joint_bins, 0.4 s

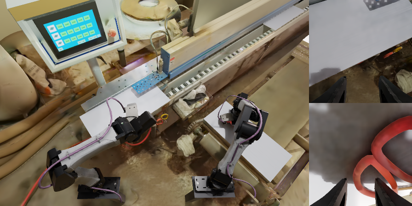R joints -26 126 84 -42 16 -111, 361 -526 117, -3 -29 -96, 100 -9 0, 30. L joints -57 79 76 -63 -38 -61, 253 106 372, 69 8 -72, 19 -98 7, 36. Camera -137 14 1123, 55 -1 -84, -1 -100 0

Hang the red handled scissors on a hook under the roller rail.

128 128 128 128 128 128 86 128 128 128 128 128 128 101
